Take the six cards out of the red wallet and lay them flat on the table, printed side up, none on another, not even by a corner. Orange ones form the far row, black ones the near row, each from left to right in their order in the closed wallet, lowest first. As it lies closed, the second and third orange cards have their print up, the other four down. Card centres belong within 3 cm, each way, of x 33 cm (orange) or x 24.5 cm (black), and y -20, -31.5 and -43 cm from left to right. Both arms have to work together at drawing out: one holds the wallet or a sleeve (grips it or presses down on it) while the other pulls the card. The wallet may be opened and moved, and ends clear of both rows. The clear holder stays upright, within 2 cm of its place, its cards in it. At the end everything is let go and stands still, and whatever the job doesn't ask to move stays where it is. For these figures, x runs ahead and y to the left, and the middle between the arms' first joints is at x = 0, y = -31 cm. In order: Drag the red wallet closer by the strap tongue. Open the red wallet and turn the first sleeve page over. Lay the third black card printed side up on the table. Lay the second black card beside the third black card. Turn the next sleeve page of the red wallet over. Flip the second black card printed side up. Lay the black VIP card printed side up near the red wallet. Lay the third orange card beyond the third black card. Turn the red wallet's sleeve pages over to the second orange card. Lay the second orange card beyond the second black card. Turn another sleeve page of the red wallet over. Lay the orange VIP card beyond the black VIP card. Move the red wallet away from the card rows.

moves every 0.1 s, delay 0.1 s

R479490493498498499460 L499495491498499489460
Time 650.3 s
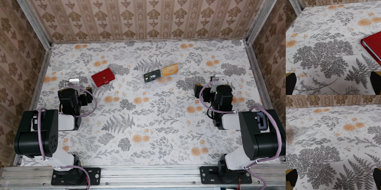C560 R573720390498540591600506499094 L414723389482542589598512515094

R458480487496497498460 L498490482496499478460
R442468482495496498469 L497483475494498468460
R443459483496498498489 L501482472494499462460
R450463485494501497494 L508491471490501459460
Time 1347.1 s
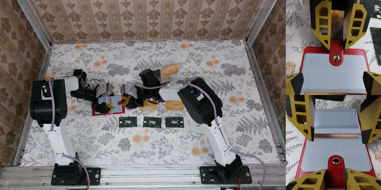C560 R469735376414550494493501600021 L459733377582557501509488401076

L500498507504500499500
L501498507504500499500
L501498507504500499500
L501498507504500499500
L500498507504500499500
L501498507504500499500
L501498506503500499500
L501498506503500499500
L500498505503500499500
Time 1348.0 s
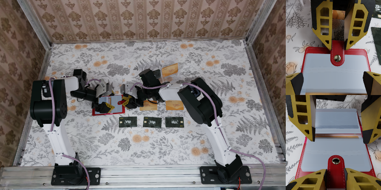C560 R469735376414550494493501600021 L459733377582557502509489401076

L501498505
L501498505
L501498505
L501498505
L501498505
L501498505
L501498505
L501498505502500499519
L500498505502500499519
L500498505502500499511
L501498505
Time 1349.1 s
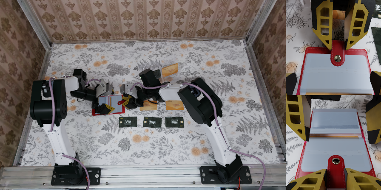C560 R469735376414550494493501600021 L459733377582557502509490401093

L501498505
L501498505
L501498505
L501498505
L502499504
L504499503
L505500503501501499500
L507500502
L508500501
L509501501500501500500
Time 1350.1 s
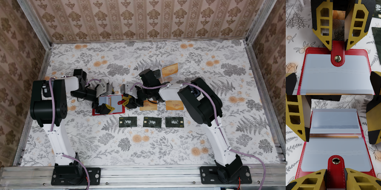C560 R469735376414550494493501600021 L459733377582557502509490401093

L507501501
L505501501
L503501502
L503501502
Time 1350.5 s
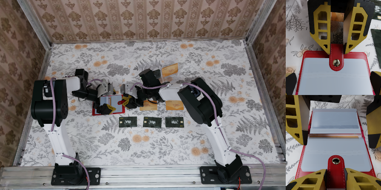C560 R469735376414550494493501600021 L461733377582557501508490401093

L503501502
L503501502
L503501502
L503501502
L502501501
hold
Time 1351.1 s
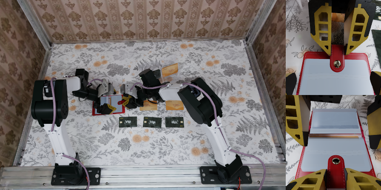C560 R469735376414550494493501600021 L461733377582557501508490401093

hold
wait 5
L500502499
L500503499499501500500
L500504499
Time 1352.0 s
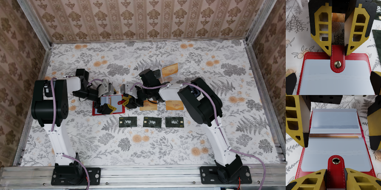C560 R469735376414550494493501600021 L461734377582557501508490401093

L500505498498500500500
L500506498
L500506498
L500506498
L500506498
L500506498
L500506498
L500505499
L500505499
L500505499
L500505499
L500505499
L500505499
L500505499
L500504499
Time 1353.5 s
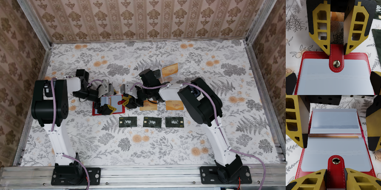C560 R469735376414550494493501600021 L461734377582557501508490401093

L500503499
hold
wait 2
L500500500499500500495
L500500500499500500495
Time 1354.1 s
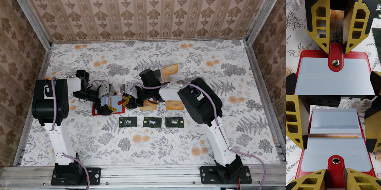C560 R469735376414550494493501600021 L461735377582557500508489401093

L500500500499500500492
L500500500500500500492
L500499501500500500494
L500499499
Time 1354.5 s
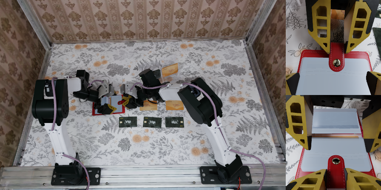C560 R469735376414550494493501600021 L461735377582557501508489401083

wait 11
L499499499
hold
L498499498
L496499498
L495498498
L494498498
L493498497
L493498497
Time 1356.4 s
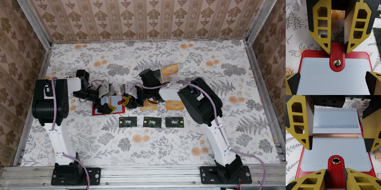C560 R469735376414550494493501600021 L461735377582557501508489401082

L492498496
L491498497
L492498497
L493499497
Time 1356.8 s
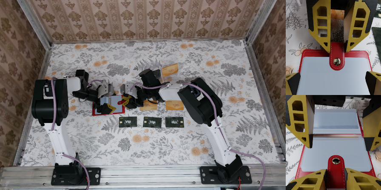C560 R469735376414550494493501600021 L461735377582557500508489401082

L494499497
L494499497
L494499497
L494499497
L494499497
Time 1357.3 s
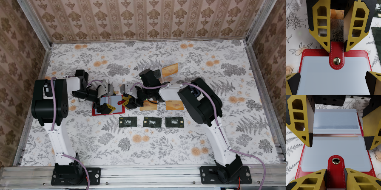C560 R469735376414550494493501600021 L460735377582557500508490401082

L495499498
L496500498
L498500498
L499501498
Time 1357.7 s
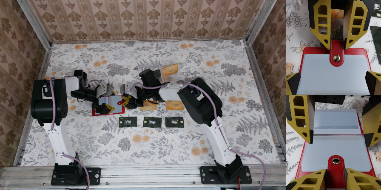C560 R469735376414550493493501600021 L459734377583556500508489401082

hold
hold
hold
L499501498
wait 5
L501501499
L502501499
L504501500
L505501500
L507501501
L507502501
L509502502
L510502502
L511502502
